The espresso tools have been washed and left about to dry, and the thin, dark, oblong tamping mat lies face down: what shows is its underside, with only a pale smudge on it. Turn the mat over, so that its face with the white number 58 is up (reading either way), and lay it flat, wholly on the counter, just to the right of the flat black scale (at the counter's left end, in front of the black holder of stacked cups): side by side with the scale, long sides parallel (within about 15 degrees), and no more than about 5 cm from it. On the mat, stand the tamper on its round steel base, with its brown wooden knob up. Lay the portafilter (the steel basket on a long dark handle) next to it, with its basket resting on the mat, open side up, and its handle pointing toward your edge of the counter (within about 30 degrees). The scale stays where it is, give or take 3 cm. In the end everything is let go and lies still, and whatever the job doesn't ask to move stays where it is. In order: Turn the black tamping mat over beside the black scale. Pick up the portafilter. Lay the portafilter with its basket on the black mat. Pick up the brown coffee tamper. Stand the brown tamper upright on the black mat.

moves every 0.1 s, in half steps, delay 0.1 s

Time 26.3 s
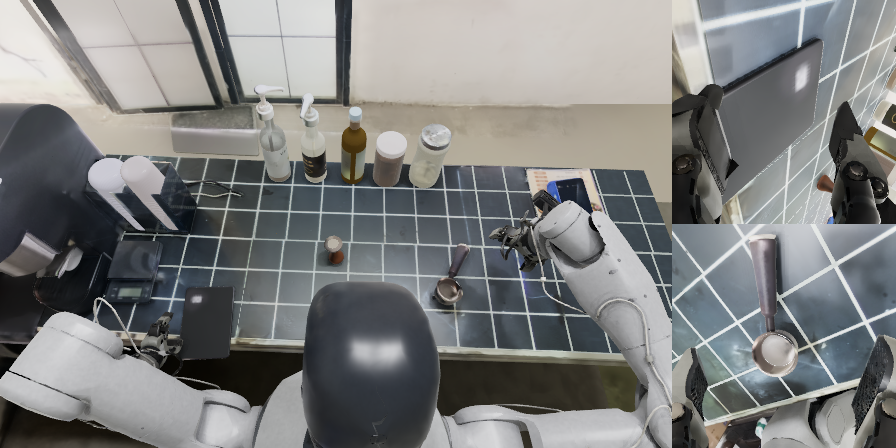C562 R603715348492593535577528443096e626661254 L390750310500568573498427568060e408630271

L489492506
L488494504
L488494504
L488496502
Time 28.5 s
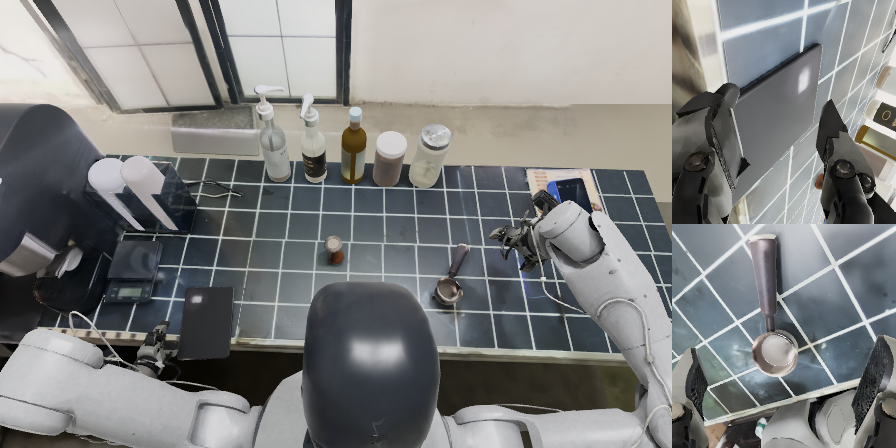C562 R603715348492593535577528443096e626661254 L388750307499562579499421562045e400634263

L498520444547498502505e407604277
L529528444557498500500e434646257
L559534443561496500500e477684249
L600542446564496499496e520716253
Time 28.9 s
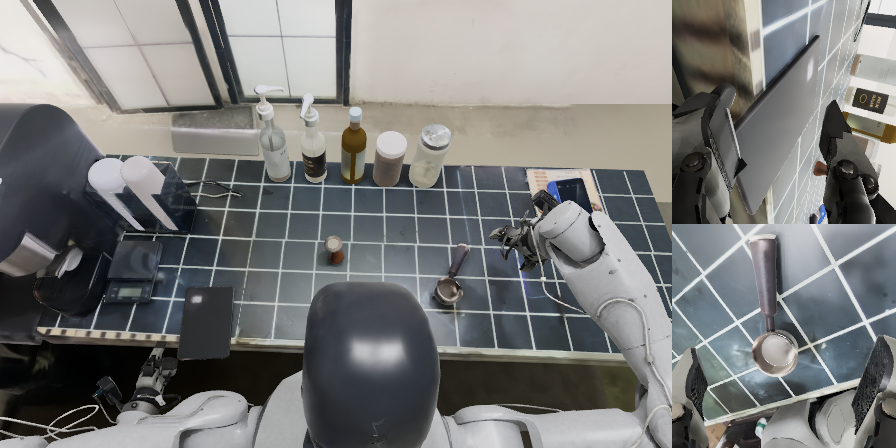C562 R603715348492593535577528443096e626661254 L388753296498541591502409541049e388650231

L632548447570496496500e583750250
L642550458566496495500e638750269
L645550468561496492500e710748293
L614540490543496490500e671686367
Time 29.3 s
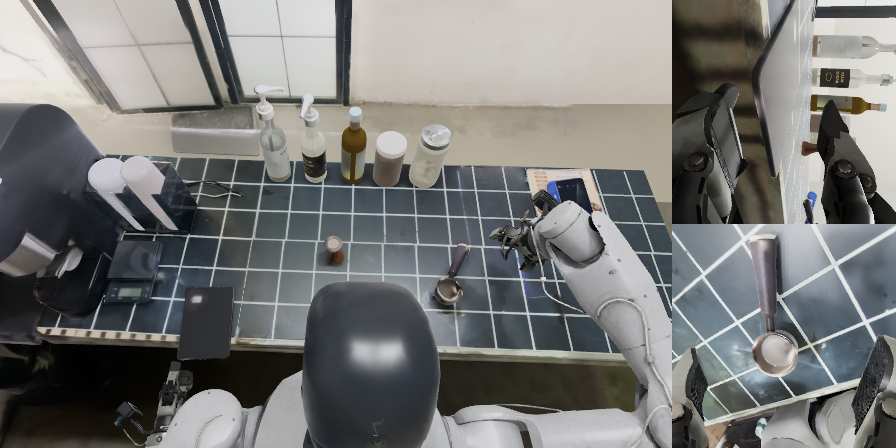C562 R603715348492593535577528443096e626661254 L400758286497513599505401513046e397674199

L560522508523494491500e598604446
L514504510508496497500
hold
hold
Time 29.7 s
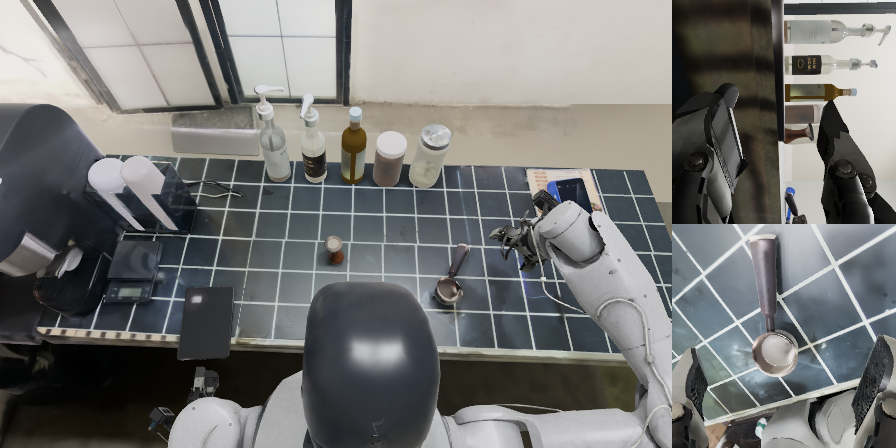C562 R603715348492593535577528443096e626661254 L411762286495498600501400498046e416695184

hold
hold
L497500519500500500495
L495500539500502500495
L496494559502502500489
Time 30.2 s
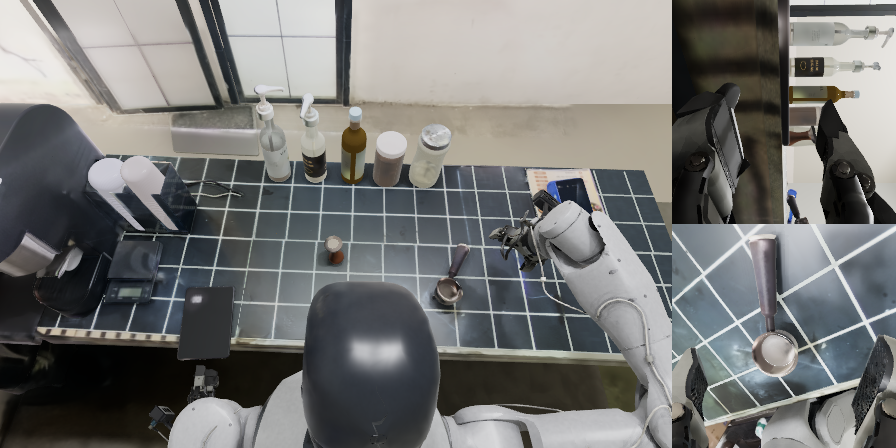C562 R603715348492593535577528443096e626661254 L411763288495500600501400500043e416696184

L497494567502502500491e512546502
L498492557504502499489e522544499
L494488543504500501494
L497494523
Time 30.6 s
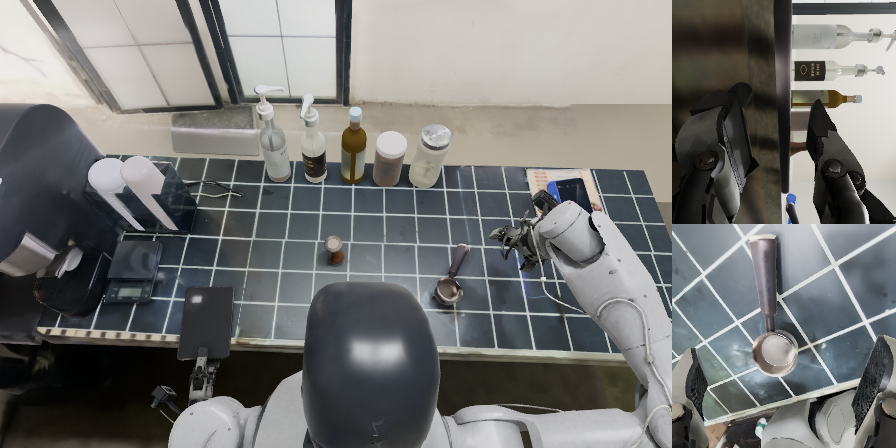C562 R603715348492593535577528443096e626661254 L410763299496499600500400499030e416703185

L499494508
L500496502
hold
hold
L500498502500500500471
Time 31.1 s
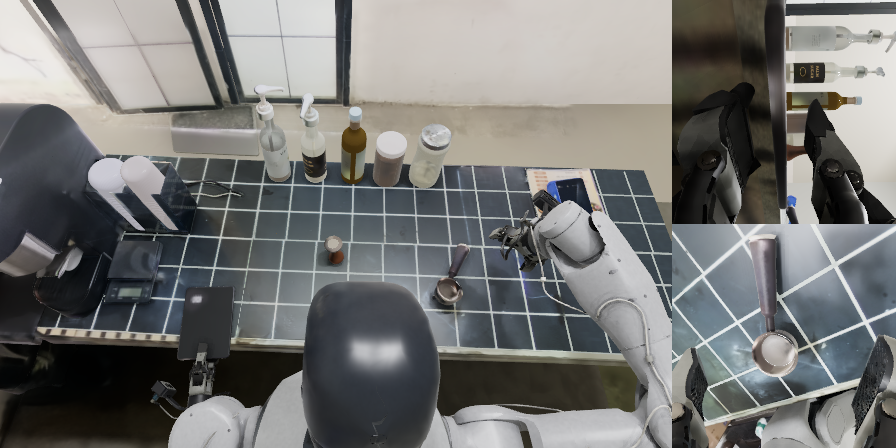C562 R603715348492593535577528443096e626661254 L410762301496499600501400499029e416705185

L500498502500500500471
L500500500500500500483
L500498500502500500494
L500498500502500500494
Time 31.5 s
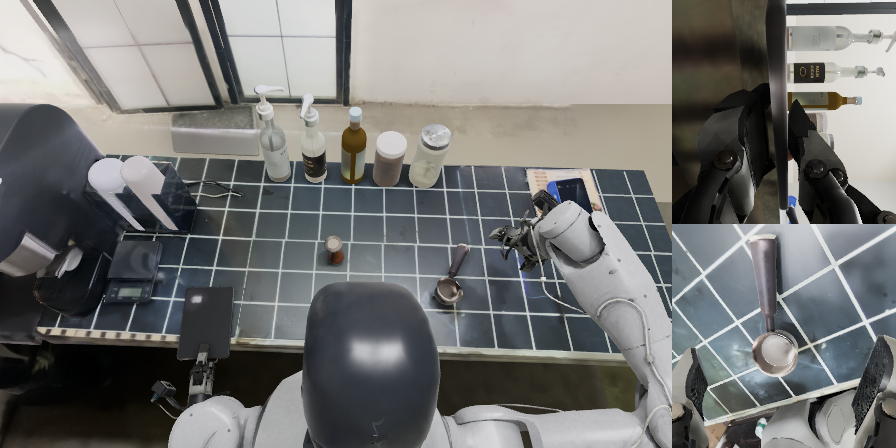C562 R603715348492593535577528443096e626661254 L410762301496499600501400499007e416705185

L502500500500500500494
L500492500501500504494
L498484502499500508494
L490472503499500522494
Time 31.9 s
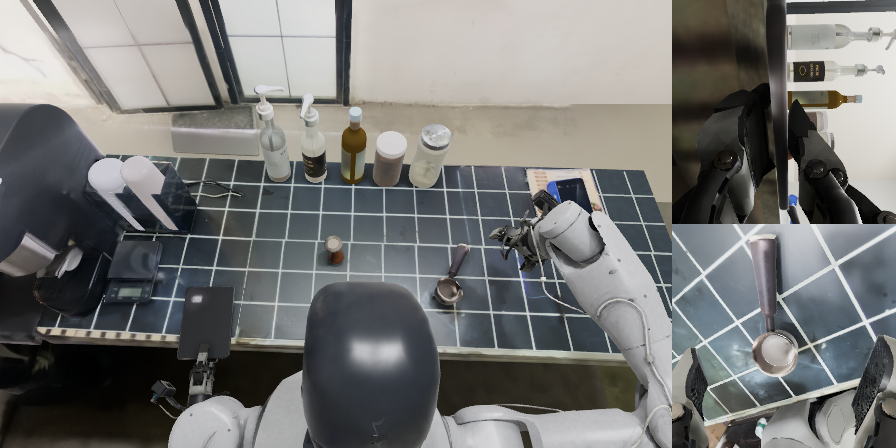C562 R603715348492593535577528443096e626661254 L410762301497499600503400499007e417705185

L486464504499502535494e542494484
L480462505500502546494e552502483
L477462505501502554494
L475464510500502557494
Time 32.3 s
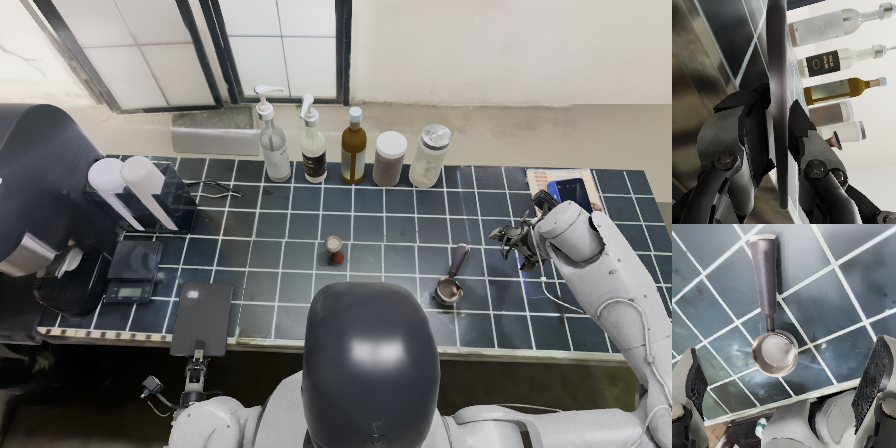C562 R603715348492593535577528443096e626661254 L408756302500500600530404500007e424704183

L475464511500502557494
L478466515502502556494
L478470517502502556494
L476472517504502556494
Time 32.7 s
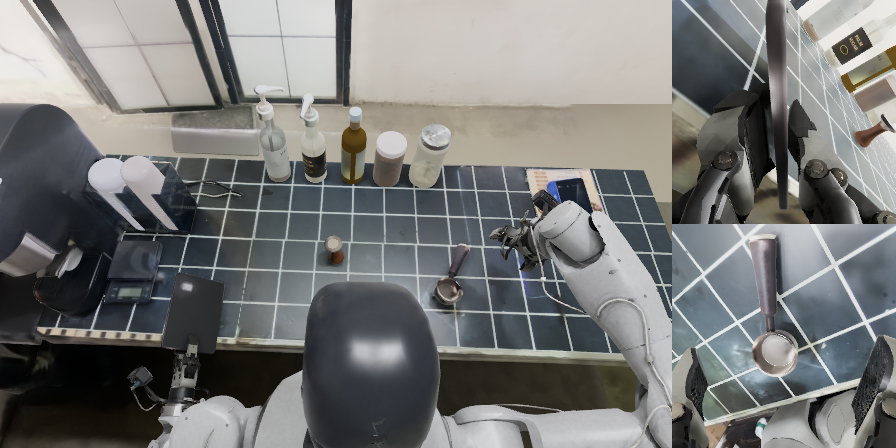C562 R603715348492593535577528443096e626661254 L404750304502501600565424499007e429706182

L476472519504502556494
L476476519504502556494
L478478519504502556494
L476482519504502556494e512540512
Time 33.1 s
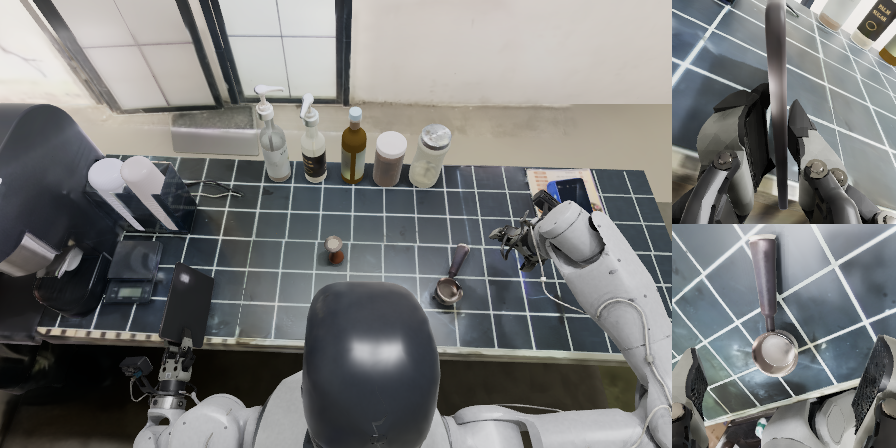C562 R603715348492593535577528443096e626661254 L400746308505501600590457496007e431712183

L476484517501502554494e508540513
L474484520501502554494
L477486521502502556494
L479488523500502557494
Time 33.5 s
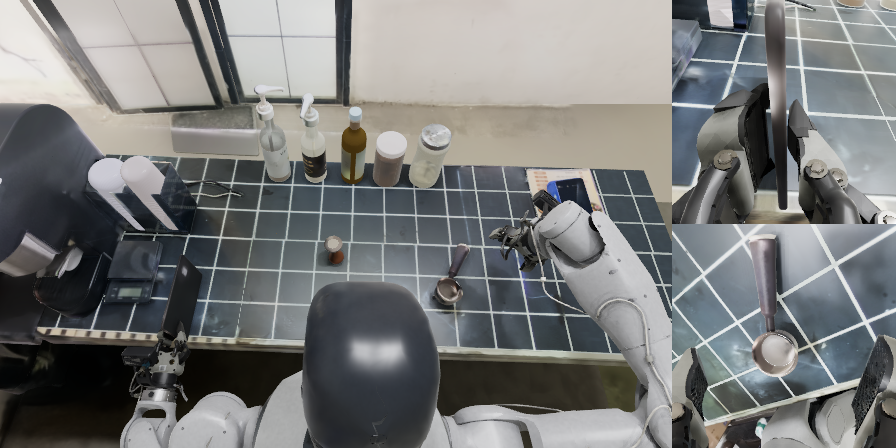C562 R603715348492593535577528443096e626661254 L396744312507504600600496493007e432719186

L481490525497500555494
L485490526497502555494
L490490528499504555494
L492496527500504557494
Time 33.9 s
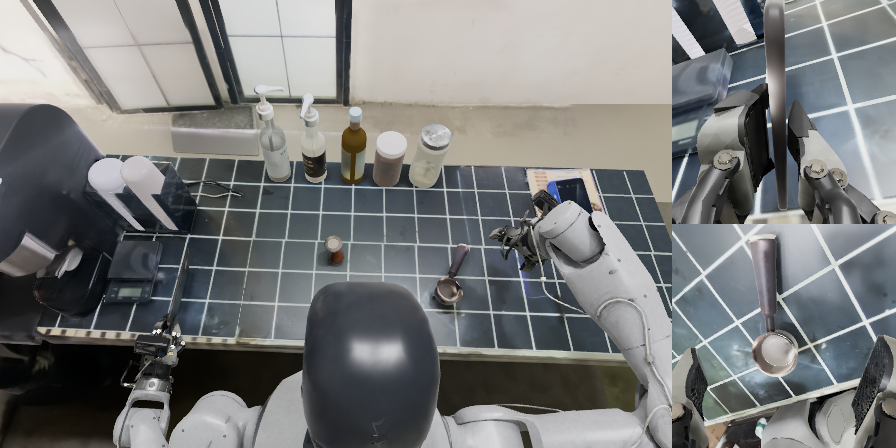C562 R603715348492593535577528443096e626661254 L392743317506509599593536492007e428722188

L496500527498504557494
L498504527497504555494
L500506526497506553494
L500512526495508553494
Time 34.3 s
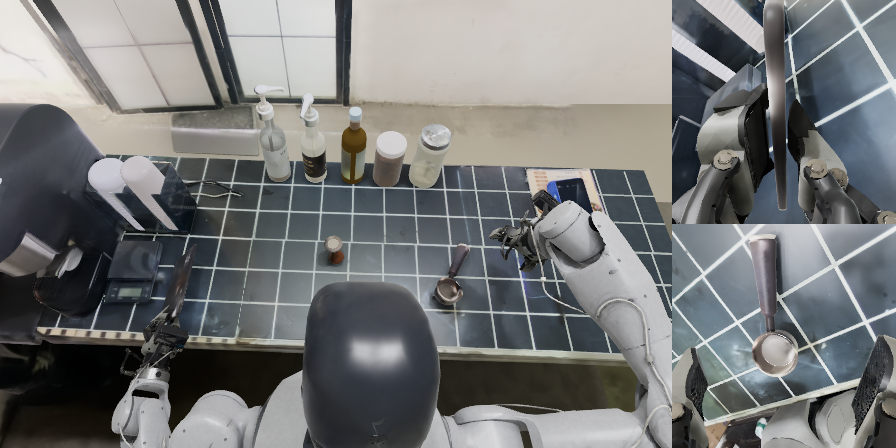C562 R603715348492593535577528443096e626661254 L391744322503514599570570488007e423723190

L498514527496508555494
L498518527496508555494
L498520527495508553494
L498522527495508551494
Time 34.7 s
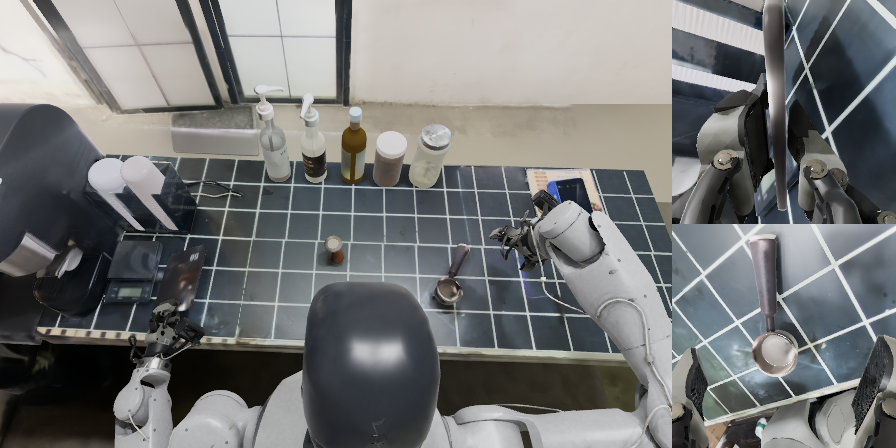C562 R603715348492593535577528443096e626661254 L390747327502518598536591482007e416723193

L497522525497508551494e454486516
L499522522497508539494e460488516
L502526518496506529494
L500518512498502516494
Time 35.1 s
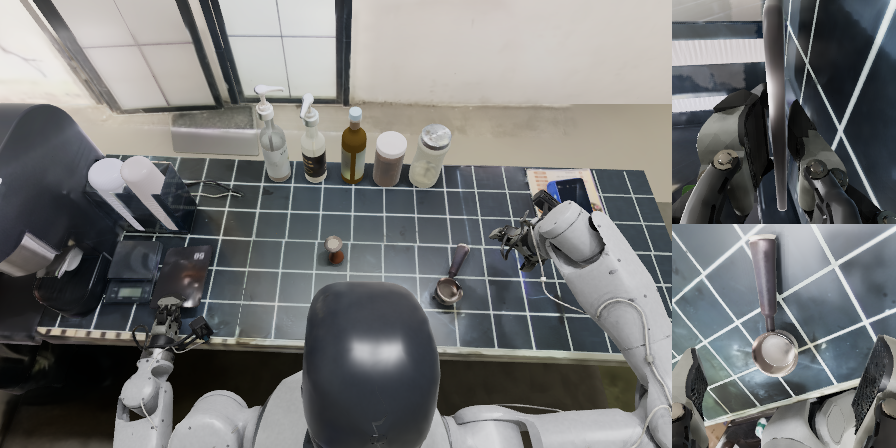C562 R603715348492593535577528443096e626661254 L389751331501522598504598478007e408721196

L501512508499502506494
L501506504
hold
hold
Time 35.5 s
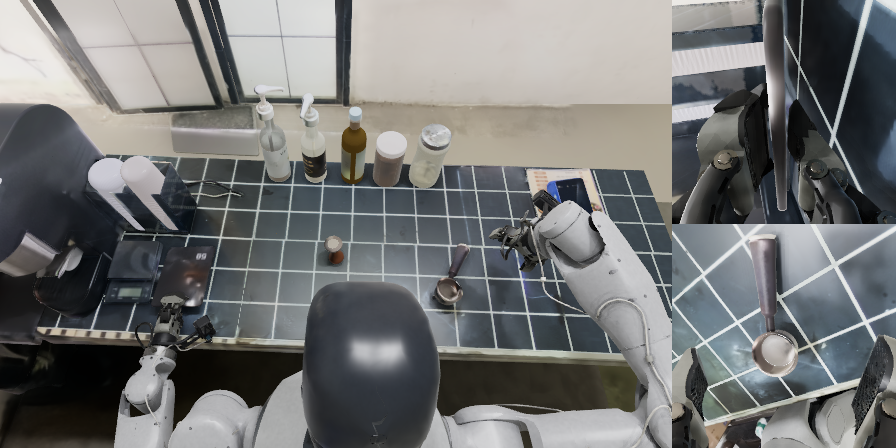C562 R603715348492593535577528443096e626660254 L389753333501523597499597477007e406722197

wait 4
R496502499496504501500
R491506495490510503500 L500500500500504500494
R485510492483518506500e453430513 L500500500
R486510490478524505500e438418519 L498500500500504500494
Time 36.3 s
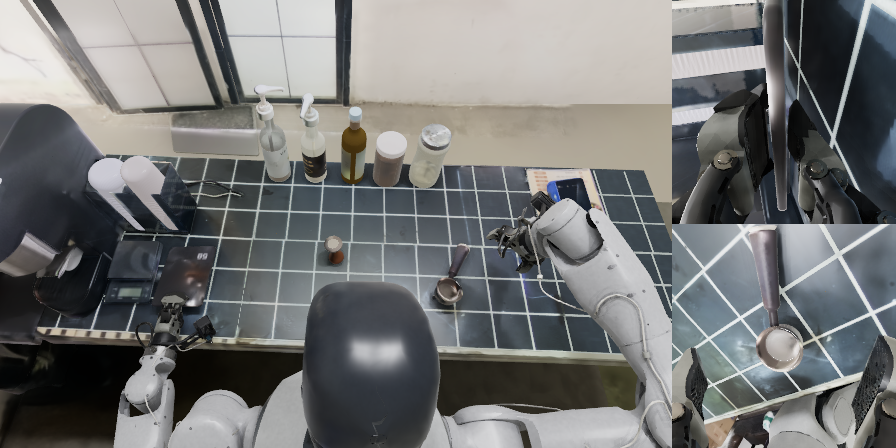C562 R601716347490595531573528438096e624657255 L390753333502523597499597477007e406722198

R490508489478526503500 L500498502498506500514
R486512490478526503500 L498498502494506501506
R484516490477526505500 L498500502486502500516
R486514490477524505500 L500502502482502500510
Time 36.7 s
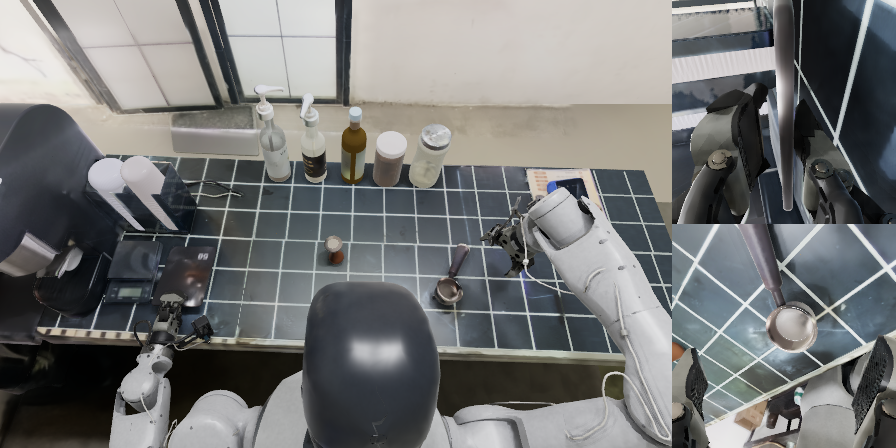C562 R596718344488598518559521422096e612643260 L389753333504526596498597474016e404721199

R486514490477524505500e421454543 L505500503474502502513
R484514488475526506500e416460546 L502506502466502503508
R486514488474526504500 L504500501468504504511
R484516490477526505500 L502502498468502504508
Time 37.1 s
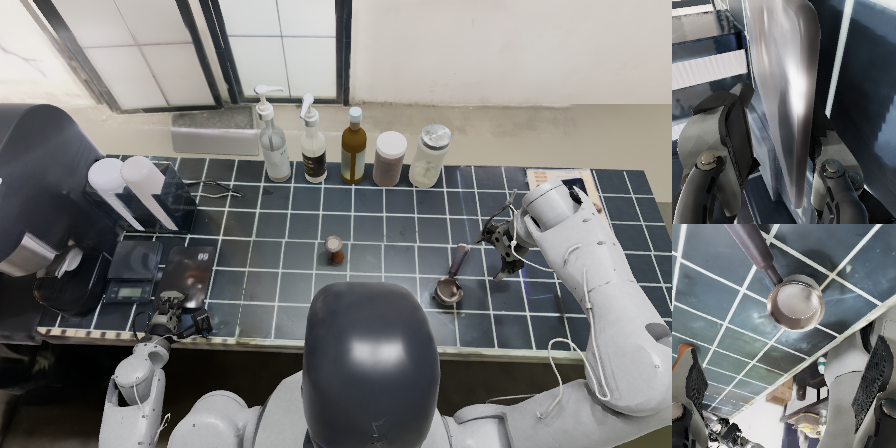C562 R591721341483599503543510410096e597635268 L389755333504545589498589455031e399717200

R483516490477524505500e418486550 L500502484476502503505
R482516488477524505500e412492552 L501498476486502502500e493470493
R482524488480520503500 L499500462492500499500
R480534487484516500500 L498496454
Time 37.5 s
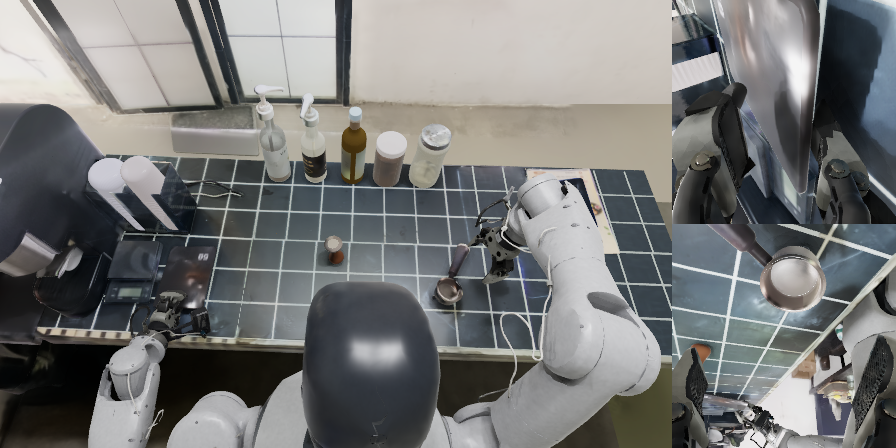C562 R586723338476597491527498404096e583633277 L389755330503558582496582442037e396712201

R474542485490508501500e451502525 L496478458502500500500
R471548482 L495460466
R477544483 L497448478504500499500
R480536485e450502517 L498446486504500499500
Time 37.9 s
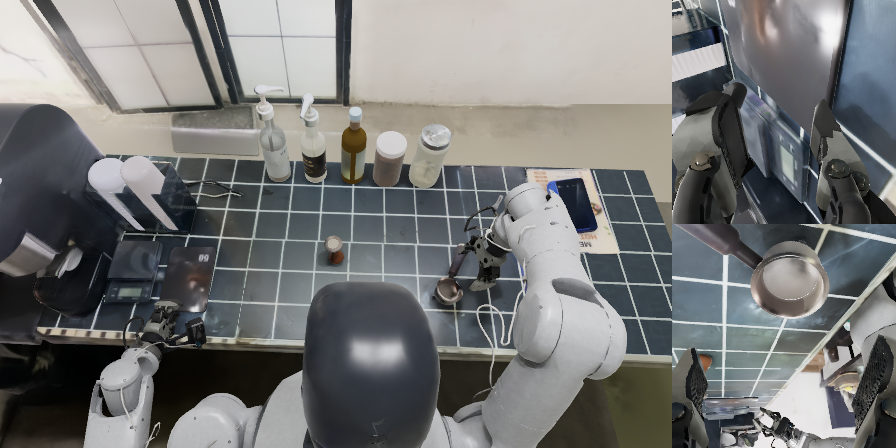C562 R581731335475596488522493403096e575634282 L389749323504557582496582443037e401708195

R489520491e458502514 L499468494
R499508494 L500490498e499488496
Le498488498
hold
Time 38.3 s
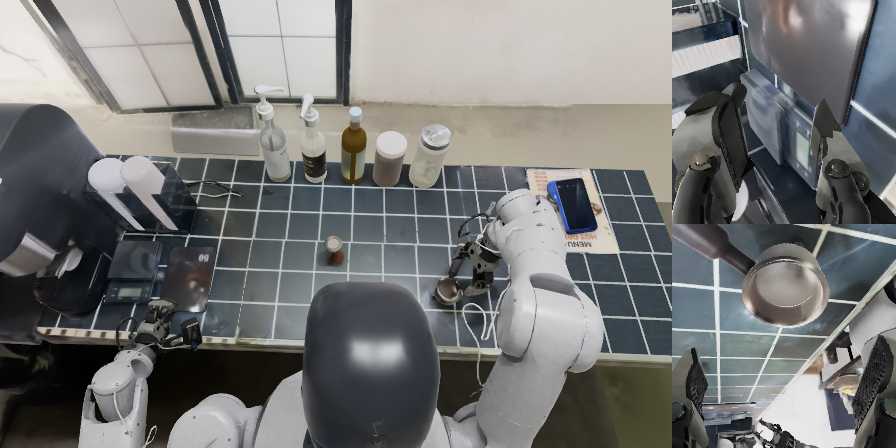C562 R579735334475596487522492403096e570634283 L388743322503556583496583445037e403707193

hold
hold
R495514497
R493528495
R488544489496500499500e465516525
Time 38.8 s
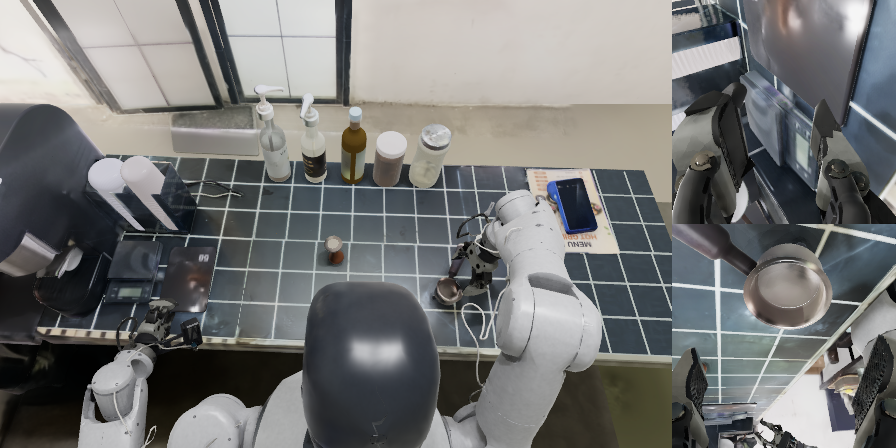C562 R578736334475596487522493403096e569635284 L389743322504556583496583444037e402706193

R486552488e458520532
R488554486496498499494
R490552485496498499494
R488544488498498500493
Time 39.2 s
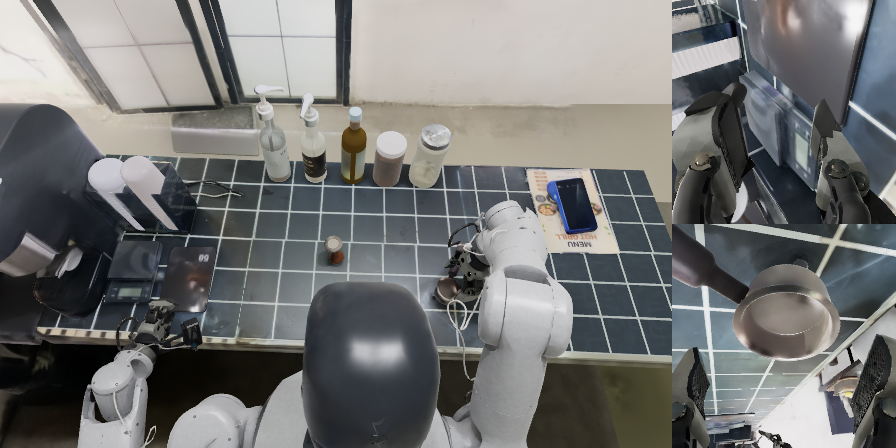C562 R575746332475596486522491403093e564638289 L389744322504556583496583444037e402706193

R486540490e480516519
R491530491e482514515
R495524491
R499512496
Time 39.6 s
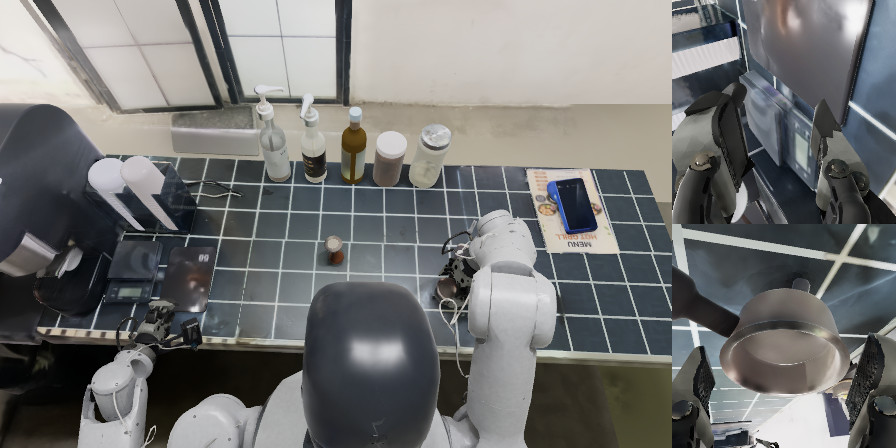C562 R573753330475596485523491403088e561640292 L389744322504556583496583444037e402706193

R500504498
hold
hold
R500500500500500500460
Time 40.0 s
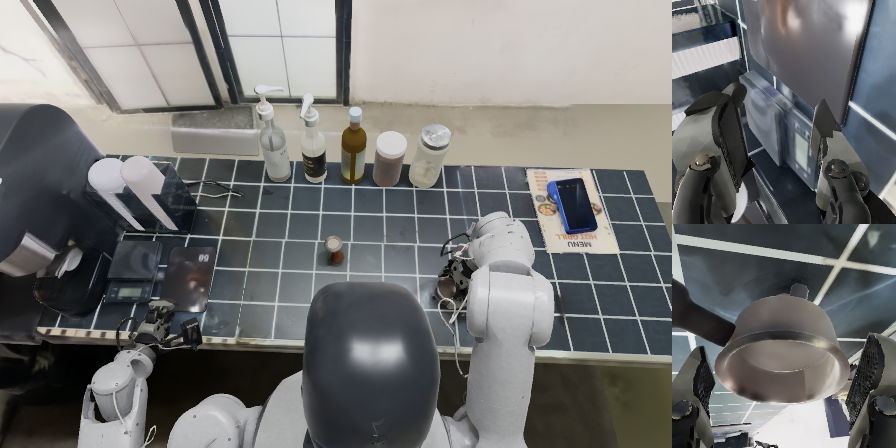C562 R573754330475596485523491403088e561641292 L389744322504556583496583444037e402706193

R500500500500500500460
R500500500500500500460
R500500500500500500460
R500500500500500500460
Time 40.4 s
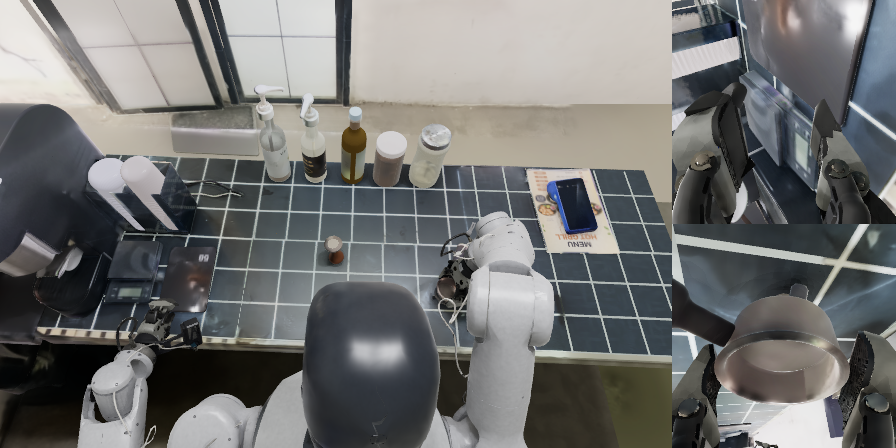C562 R573754330475596485523491403078e561641292 L389744322504556583496583444037e402706193

R500492500 L510486513504500487500
R500484500500496500490 L518474528507500477500
R499476504500486500490 L527456547511500466509
R497474508502478500490 L534444558514500458509
